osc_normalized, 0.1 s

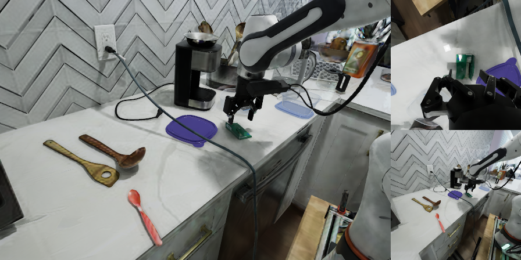R 441 -212 47, 0 0 -100, 47 88 0, 82. Camera 157 518 471, 46 -71 -53, -81 -58 7

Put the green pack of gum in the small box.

[-0.001, 0.001, -0.003, 0.000, 0.000, 0.000, -0.83]
